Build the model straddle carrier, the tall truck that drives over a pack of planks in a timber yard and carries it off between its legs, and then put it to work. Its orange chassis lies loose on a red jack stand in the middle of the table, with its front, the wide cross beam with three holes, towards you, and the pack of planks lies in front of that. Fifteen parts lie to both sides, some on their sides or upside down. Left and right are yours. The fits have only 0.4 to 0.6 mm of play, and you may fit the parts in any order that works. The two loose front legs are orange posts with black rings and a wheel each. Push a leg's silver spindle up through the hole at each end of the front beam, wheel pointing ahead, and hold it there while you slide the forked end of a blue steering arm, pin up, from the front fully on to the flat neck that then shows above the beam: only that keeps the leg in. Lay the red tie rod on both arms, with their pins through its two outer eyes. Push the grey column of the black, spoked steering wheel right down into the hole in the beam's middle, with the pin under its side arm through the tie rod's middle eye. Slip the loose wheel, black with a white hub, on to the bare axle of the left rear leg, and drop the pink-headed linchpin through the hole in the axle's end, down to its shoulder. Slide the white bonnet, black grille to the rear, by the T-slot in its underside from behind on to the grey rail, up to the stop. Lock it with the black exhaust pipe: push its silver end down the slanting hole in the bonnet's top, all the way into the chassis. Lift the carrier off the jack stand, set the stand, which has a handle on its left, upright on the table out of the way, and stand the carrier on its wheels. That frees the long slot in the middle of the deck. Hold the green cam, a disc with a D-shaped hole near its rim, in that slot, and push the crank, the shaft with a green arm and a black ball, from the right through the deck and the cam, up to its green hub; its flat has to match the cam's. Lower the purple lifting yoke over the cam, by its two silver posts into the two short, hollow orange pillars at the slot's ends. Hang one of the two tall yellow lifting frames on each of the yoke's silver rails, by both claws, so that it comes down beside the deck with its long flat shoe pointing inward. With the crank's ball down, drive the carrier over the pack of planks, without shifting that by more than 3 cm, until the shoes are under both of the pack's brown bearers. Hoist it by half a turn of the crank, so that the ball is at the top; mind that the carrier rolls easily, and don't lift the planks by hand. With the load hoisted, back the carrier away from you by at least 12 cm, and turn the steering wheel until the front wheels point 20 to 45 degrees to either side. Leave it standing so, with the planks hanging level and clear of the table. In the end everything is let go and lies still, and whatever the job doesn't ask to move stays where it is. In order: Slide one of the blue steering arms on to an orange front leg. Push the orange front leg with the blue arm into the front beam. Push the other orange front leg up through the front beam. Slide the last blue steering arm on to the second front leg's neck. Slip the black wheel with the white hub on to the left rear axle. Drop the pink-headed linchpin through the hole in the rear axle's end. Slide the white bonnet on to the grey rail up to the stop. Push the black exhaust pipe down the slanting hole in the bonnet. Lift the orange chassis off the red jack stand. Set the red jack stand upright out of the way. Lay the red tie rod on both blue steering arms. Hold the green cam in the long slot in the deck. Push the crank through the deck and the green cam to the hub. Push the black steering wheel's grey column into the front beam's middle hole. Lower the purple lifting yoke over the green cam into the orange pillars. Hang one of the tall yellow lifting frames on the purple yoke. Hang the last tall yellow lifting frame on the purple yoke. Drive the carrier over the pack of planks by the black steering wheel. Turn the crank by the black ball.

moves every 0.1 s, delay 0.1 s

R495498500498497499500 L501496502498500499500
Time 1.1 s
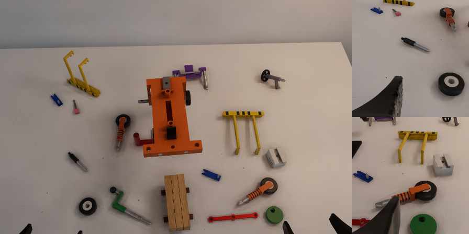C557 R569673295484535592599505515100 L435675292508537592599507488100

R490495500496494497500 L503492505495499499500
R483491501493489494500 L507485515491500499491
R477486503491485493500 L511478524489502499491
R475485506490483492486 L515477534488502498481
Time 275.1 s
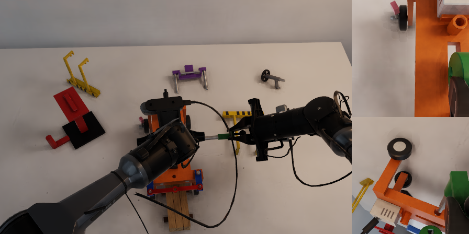C557 R532674347434571523508538408013 L495669343494586550599500511012

L501498500
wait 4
L500500500
L501501500501500501490
L501503501
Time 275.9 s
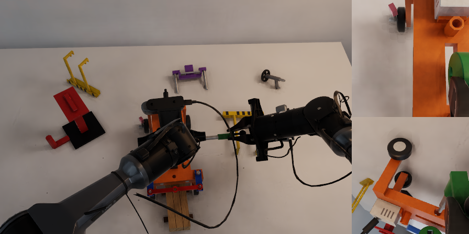C557 R532674347434571523508538408013 L495668343494586551599500511012

L500505500
L500506500
L499507499
L499507499
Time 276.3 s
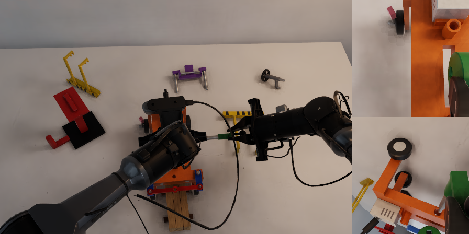C557 R532674347434571523508538408013 L496668344494585553600500510012

L499508499
L499508499
L499509499
L499509499
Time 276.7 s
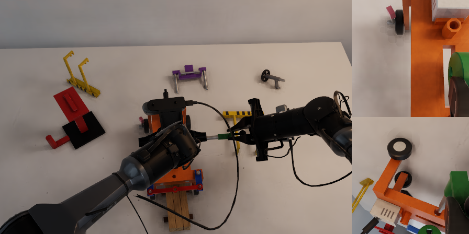C557 R532674347434571523508538408013 L496669344495585553600500510012

L499507499
L498507499
L498507499
L499506499
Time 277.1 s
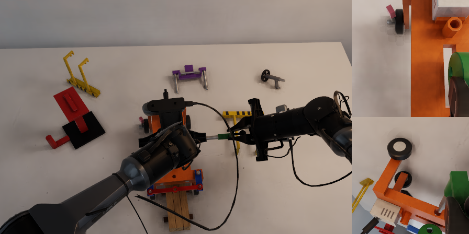C557 R532674347434571523508538408013 L496669344495585553599500510012

L499504500
L499502500
hold
hold
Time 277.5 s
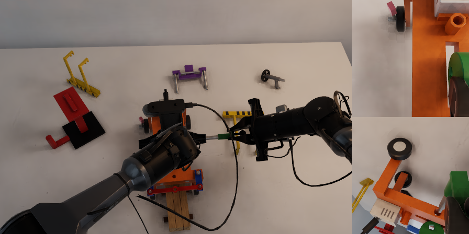C557 R532674347434571523508538408013 L495671344494585552599501510012

hold
L500502500
L500504500
L500506500
L500508500
L500508501
L500508501
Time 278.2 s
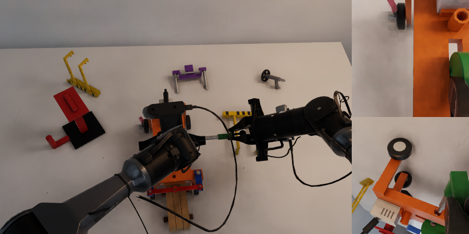C557 R532674347434571523508538408013 L495673343494585552599501511012

L500505501
L500503501
hold
hold
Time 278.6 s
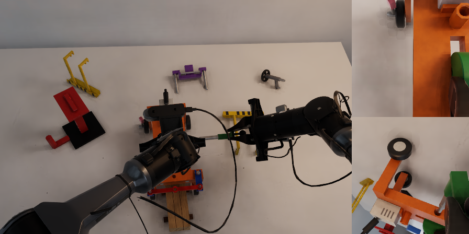C557 R532674347434571523508538408013 L495674343494585552599501510012

hold
R499500501
R498501501
R496500501
R495500500
R495500500
R496500500
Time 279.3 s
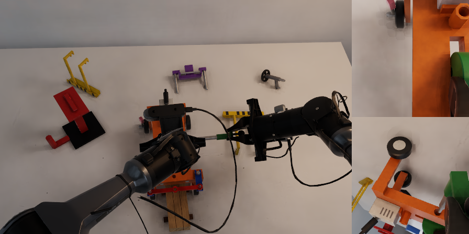C557 R531674347434571523509538408013 L495674343494585552599501510012

R496500500
R497500501
R495500500
R493499500
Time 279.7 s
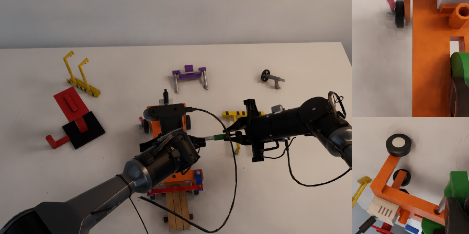C557 R530674347434571523509538408013 L495674343494585552599501510012

R491499500
R489499500
R489499500
R489499500
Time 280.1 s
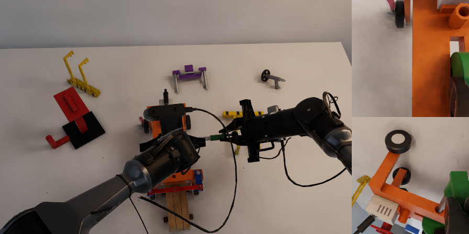C557 R527674347434571523509538408013 L495674343494585552599501510012

R490499500
R490499500
R492499501
R493499501
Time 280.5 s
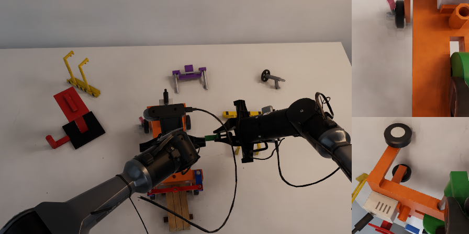C557 R524674347434571523509538408014 L495674343494585552599501510012

R492500500
R493500500
R495500500
R498499500
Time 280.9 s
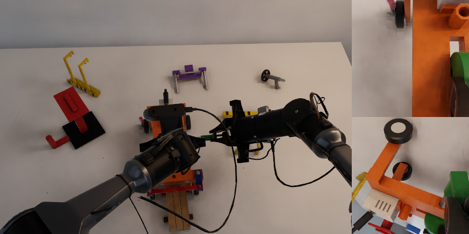C557 R521674347434571523509538408014 L495674343494585552599501510012

hold
hold
hold
R497500500
R495500500
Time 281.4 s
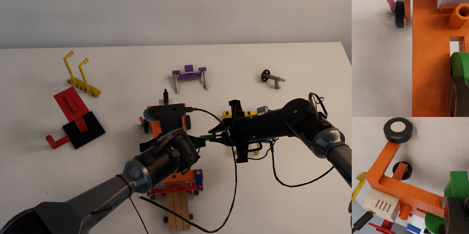C557 R521674347434571523508538408014 L495674343494585552599501510012

R492500499
R490500499
R490500499
R490500499
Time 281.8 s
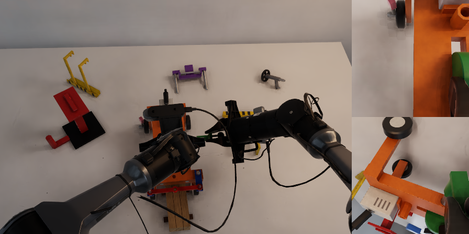C557 R518674346434571523508538408014 L495675344494585552599501511012

R493499500
R493499500
R493499500
R494500500
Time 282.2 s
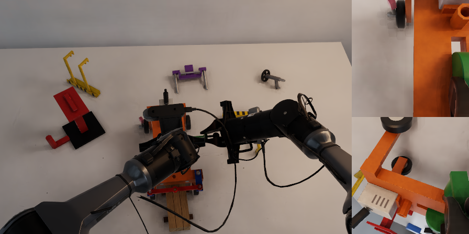C557 R516674346434571523508537408014 L495675344494585552599501511012

R496500500
hold
hold
hold
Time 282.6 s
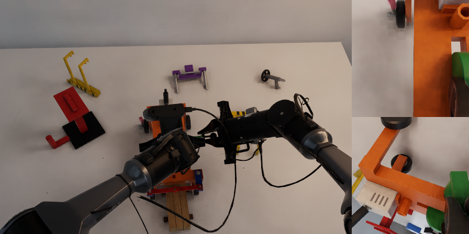C557 R514674346434571523508538408014 L495675344494585552599501511012

R498500500
R496499500
R494499499
R493500499
R495500499
R497500500
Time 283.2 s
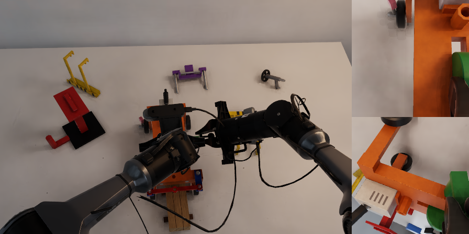C557 R513674346434571523508538408014 L495675344493585552599501511012

hold
hold
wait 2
R500500500500500500516 L500499500499500500514
R500500499500500500516 L500499500499500500512
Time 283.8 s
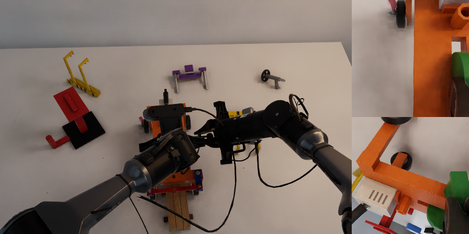C557 R512674346434571523508538408015 L495675344493585552599501511012

R506494497500500500512 L500492495500500500509
R512489495 L500486490
R516484493 L498478487499502497500
R520481492 L496471488499505493500
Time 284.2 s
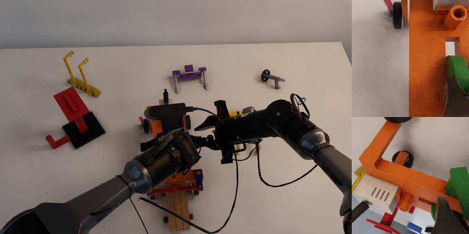C557 R513672346434571524508538408028 L496673343495585553600500510022

R526482493501502502500 L492464487499508488500
R532483494502503503500 L490462486499510484500
R538489502503505504500 L486464487500511482500
R541494508505505505500 L485466486502511482500
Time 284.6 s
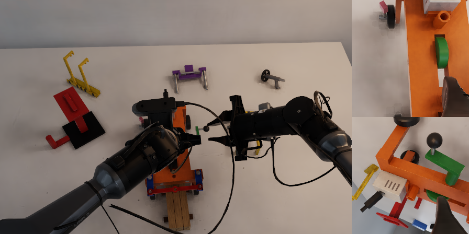C557 R521666346434569528504540409028 L494661338510585552599487502022

R536497510505504504500 L487473488502509485500
R533503513506503503500 L485477488502507486500
R531507517507502501500 L481479488502506485500
R532512520507502500500 L478480487503506484500
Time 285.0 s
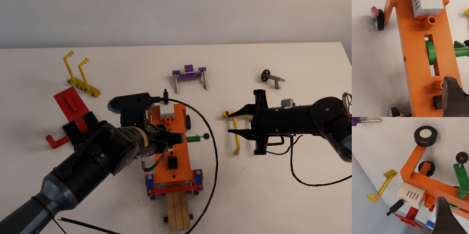C557 R533665351433565536497547412028 L489652334529581552595471492022

R533517523506501499505 L476482486504504485500
R534518525507501499505 L475485487504503486500
R533517527508501498500 L475487487504502486500
R533514528509501498500 L474490488505501487500
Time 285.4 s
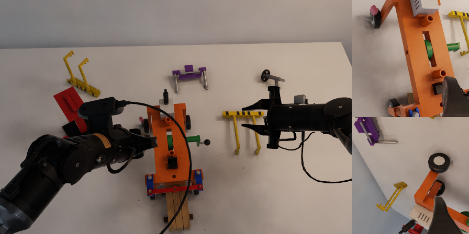C557 R543670359435563542496553415032 L480647330543573552589456488022

R533513529509502497500 L475492487506500487500
R534512529510502497500 L475493488506499488500
R534511530510503496500 L477496488506499488500
R535510531511503496500 L478498487506499489500
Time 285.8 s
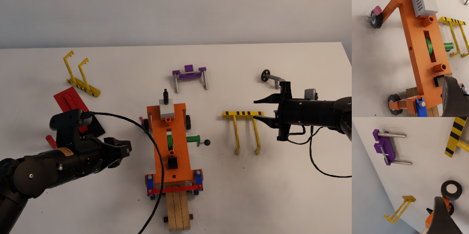C557 R553675368437561548497560420032 L471645326552564556583446486022

R535509531511504496500 L480500485506500489500
R535507531512504495500 L483502484506501489500
R536507532512505495500 L486504485506501488500
R535506532512505494500 L488504485506501487500
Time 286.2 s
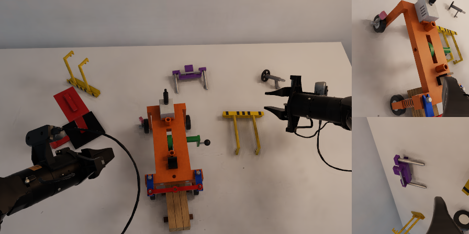C557 R562679378442558557497569428032 L463646322557554562577438484022

R536508532511506494500 L489503487507501485500
R536509531510507494500 L491501489508501484500
R533509529509507494500 L492500491509500485500
R525506520507505495500 L496497493507500489500
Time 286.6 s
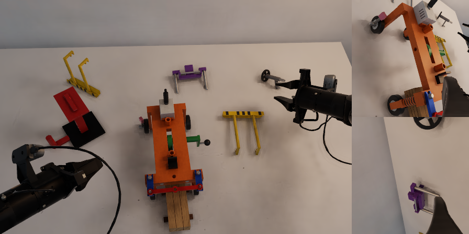C557 R572682389449554567498577436032 L458649319562542566568429482022

R522507516505505496500 L500495495505501493500
R519507514504504496500 L502494497503501496500
R519508513504504497500 L503495498503501497500
R518507511503504497500 L503496498502501497500
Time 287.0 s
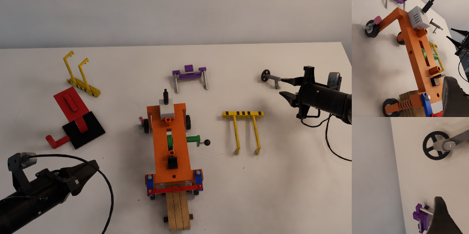C557 R577685394454553572498580440032 L457649318564536568564426479022

R516505509503503497500 L503496498502501498500
R514504507503503497500 L502496498
R513503506502503498500 L501497498
R513503506502503498500 L501499499
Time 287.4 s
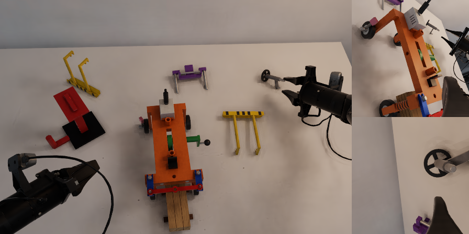C557 R581687397458552574499581442032 L458648317565534568563425478022

R512503506502502498500
R512503505502502498500
R510502503
R509500501
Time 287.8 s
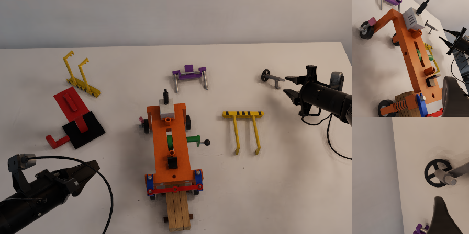C557 R582689399460552575499582443032 L458648317565533568562425477022

R507499501
R507499500
R506499500
R506499500
R505499500
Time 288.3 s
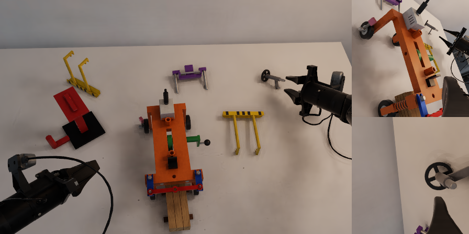C557 R583689400460552576499582443032 L458648317565533568562425477022

R503500500
R502500499
hold
hold
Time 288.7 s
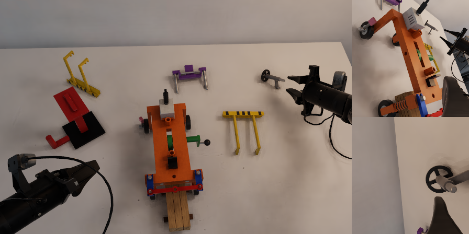C557 R584688400461551576499583444032 L458648317565533568562425477022

hold
hold
R495505507
R492508513
R492507513
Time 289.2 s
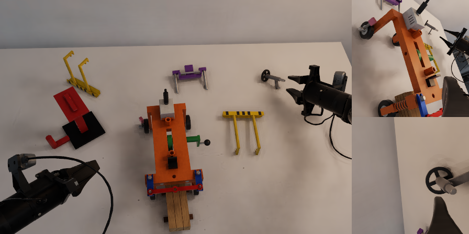C557 R585689400461551576499583444032 L458648317565533568562425477022

R490507513
R490506512
R490506512
R492505508
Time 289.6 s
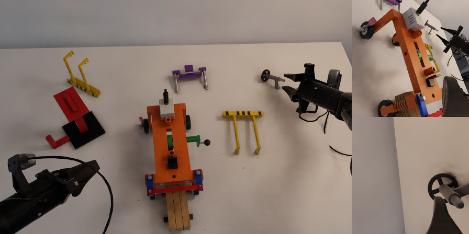C557 R583692404461551577498583444032 L458648317565533568562425477022

R492504507
R493504507
R493504508
R493504507
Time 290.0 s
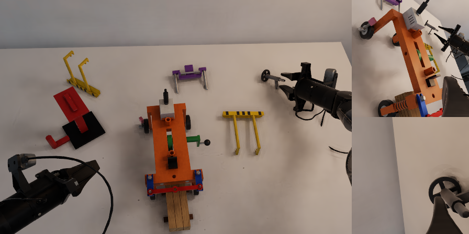C557 R582693407461551577498583444032 L458648317565533568562425477022

R493504506
R493504506
R494502505500500500494
R495501503500500500494
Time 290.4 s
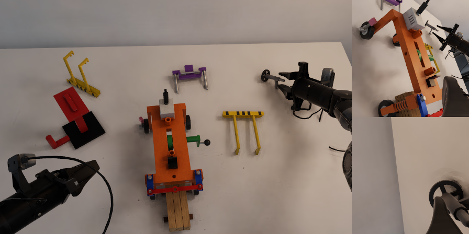C557 R581695408461551577498583444031 L458648317565533568562425477022

R495500502
R495499502
R495499502
R495499501
R496500501500500500493
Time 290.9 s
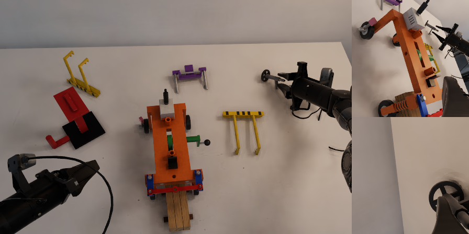C557 R580695409461551577498583444027 L458648317565533568562425477022

R498499501500500500493
hold
hold
hold
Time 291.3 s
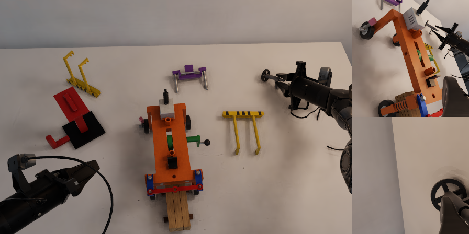C557 R579694409461551577498583444021 L458648317565533568562425477022

hold
R500501499500500499480
R500501499500500499480
R500501499500500499489
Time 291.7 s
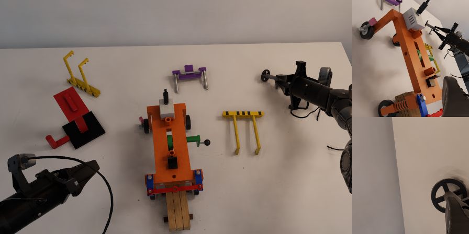C557 R579694409461551577498583444012 L458648317565533568562425477022

R500501499500500499489
R500501499500499499489
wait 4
R500491499 L502499500500502503500
R500482499 L505499499501503506500
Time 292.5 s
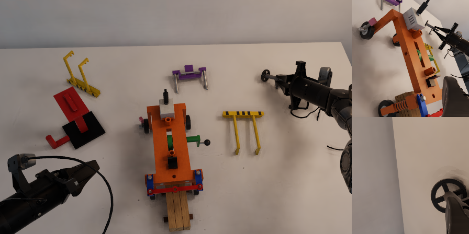C557 R579694409461551577499583444012 L458648317565533568562425477022

R498469494498503505490 L508498498503505511500
R495457489498506509490 L510498498505506515500
R496463491499505509490 L507498499504505511500
R490466487497504511490 L505498499504504511500
